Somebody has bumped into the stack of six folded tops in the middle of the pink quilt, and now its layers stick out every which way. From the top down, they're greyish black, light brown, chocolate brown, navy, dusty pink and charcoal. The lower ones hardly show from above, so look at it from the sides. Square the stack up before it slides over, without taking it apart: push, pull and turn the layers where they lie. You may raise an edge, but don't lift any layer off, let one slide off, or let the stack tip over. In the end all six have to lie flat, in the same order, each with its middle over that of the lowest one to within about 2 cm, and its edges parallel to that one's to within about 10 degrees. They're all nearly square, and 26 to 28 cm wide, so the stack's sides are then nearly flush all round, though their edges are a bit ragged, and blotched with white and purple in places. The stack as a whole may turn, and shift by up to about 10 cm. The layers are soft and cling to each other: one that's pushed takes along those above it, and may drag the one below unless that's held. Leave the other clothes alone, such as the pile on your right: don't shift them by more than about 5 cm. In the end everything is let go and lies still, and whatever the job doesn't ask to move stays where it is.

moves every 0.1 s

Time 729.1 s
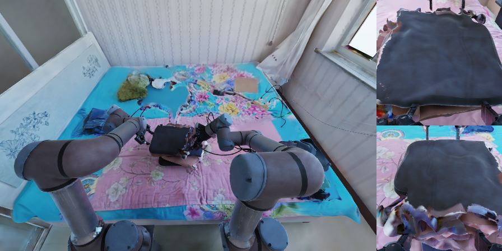C547 R501708406439579508513501599088 L435710415561579492488499401088

R499499535500485501500 L497498499501485499500
R498499528500488501500 L499499499500488499500
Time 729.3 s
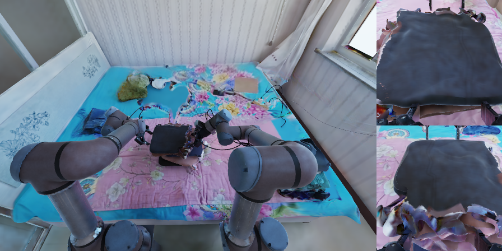C547 R501708410439579503506501600088 L435710415561579497495500400088

R498499519500492500500 L500499499500492499500
R498499512500495500500 L501499499500496500500
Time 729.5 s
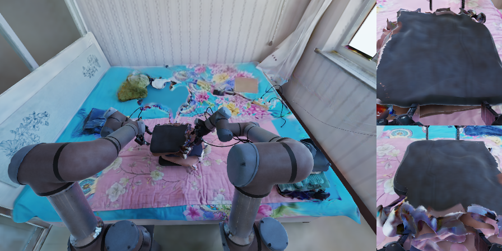C547 R501708413438579501502501600088 L435710415561579499499499400088

R499499506 L501498499
R499499503 L502498500
